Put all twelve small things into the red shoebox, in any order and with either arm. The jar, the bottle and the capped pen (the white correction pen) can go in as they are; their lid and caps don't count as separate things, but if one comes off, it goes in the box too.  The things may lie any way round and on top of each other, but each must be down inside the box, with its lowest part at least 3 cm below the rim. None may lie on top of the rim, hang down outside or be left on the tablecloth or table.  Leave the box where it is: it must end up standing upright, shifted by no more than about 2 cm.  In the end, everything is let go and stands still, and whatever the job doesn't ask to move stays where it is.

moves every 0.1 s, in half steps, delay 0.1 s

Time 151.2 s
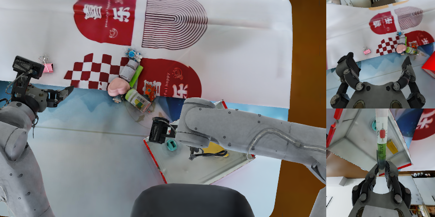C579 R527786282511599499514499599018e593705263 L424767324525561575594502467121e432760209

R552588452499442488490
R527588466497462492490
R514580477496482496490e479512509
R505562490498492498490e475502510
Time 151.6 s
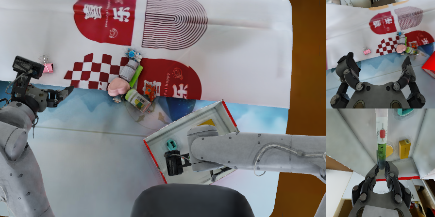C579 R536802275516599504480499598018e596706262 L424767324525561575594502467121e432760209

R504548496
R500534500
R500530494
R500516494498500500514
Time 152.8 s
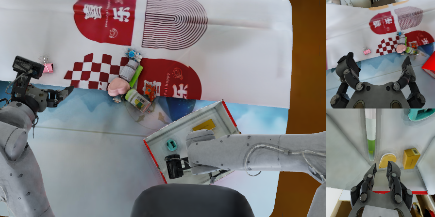C579 R536812274517598504478500597030e591707264 L424767324525561575594502467121e432760209

hold
hold
hold
R500480500 L491512509496496502460
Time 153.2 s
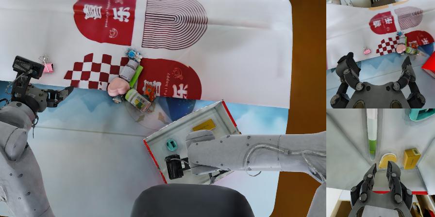C579 R536812274517598504477500597030e592707264 L424767324525561575594502467121e432760209

R500462500 L483524517492492503460
R508434505499518510500 L470542532480482505460
R516416507499536518500 L459556543468472506467e479488565
R535414515500552524500 L454564557462466505479e476480588
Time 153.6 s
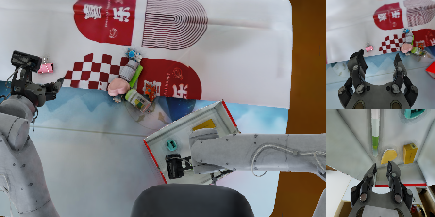C579 R536803273513599501485501599030e597703262 L418774328515570570598501478071e432759215

R547422515502558528500 L447574562458464505491
R567434517506562528500e617470406 L449578563458464501500
R579440518508564529500 L452580561458464497500
R601452517510564529500 L465570544464468495500
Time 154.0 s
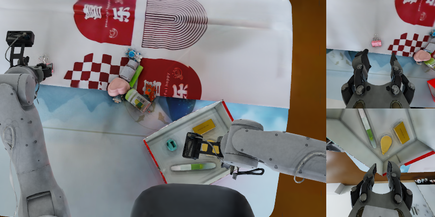C579 R546788275493600502525500597030e617696247 L407791339497588547600500505057e429753235

R613460520512564527500 L478558530470474494500
R627470519516564525500 L489542519484486495500
R631476521518564523500 L493532512
R633482518521566522500 L496518502
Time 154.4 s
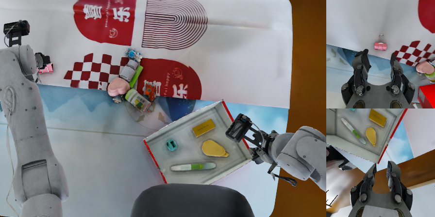C579 R567780279478596518564500577030e634696217 L403802345494595531598499520057e428745250

R629484517523564520500 L498508498
R615488512519556513500
R602490509517548509500
R574492507510528505500
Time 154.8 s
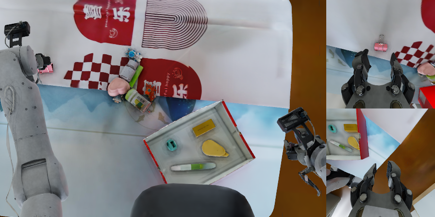C579 R590777284479588542589500546030e637698191 L402804345495595531598499521057e428744250

R558496502504514502500e496490472
R532496502502506500500e499488490
R516504495 Le490498499
R504506496 Le490498499
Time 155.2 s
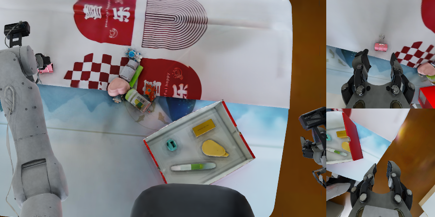C579 R599776285481586547593500537030e636698184 L402804345494595531598499521057e428744250

R504502498
R504502498
hold
hold
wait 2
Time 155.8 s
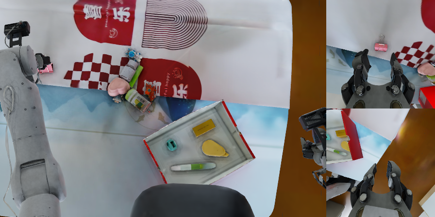C579 R599776284482587547593500537030e636697184 L402804345494595531598499520057e427744250

hold
L502504502500504500500
L502510506500508500500
L502512506500508502500
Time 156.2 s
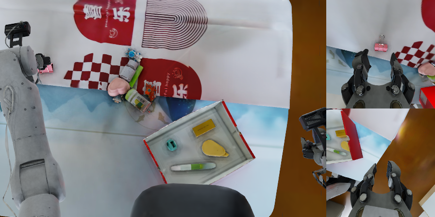C579 R599776284482587547593500537030e636697184 L402805345495595531598499519057e427744250

L501508508500508502500
L501508508500508500500
L500506506
L500506504500504500500
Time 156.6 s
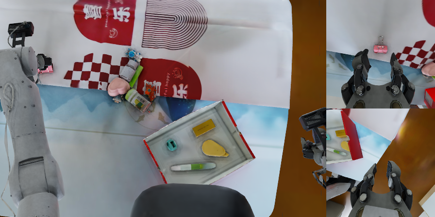C579 R599776284482587547593500537030e636697184 L402807346496595531599500514057e426743251

L502508504500506500500
L502510504500506500500
L502512502500506500500
L500510502500506500500
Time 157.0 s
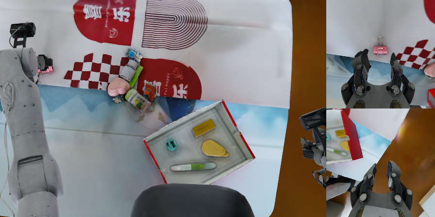C579 R599776284482587547593500537030e636697184 L403810346497595531599500510057e426742252

L500510504500506500500
L500508504
L502510502
L500510502
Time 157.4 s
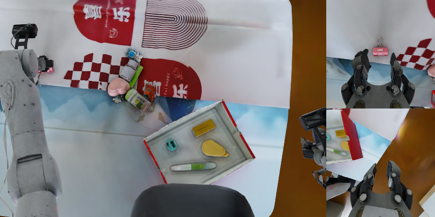C579 R599776284482587547593500537030e636697184 L403812346498595531600500507057e425742252

L500510502
L500510502
L500512502
L500512502
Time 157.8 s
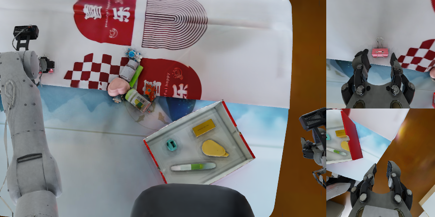C579 R599776284482587547593500537030e636697184 L403815346498595531600500507057e425741253

L500508502
L500508502
L500510504
L500512502
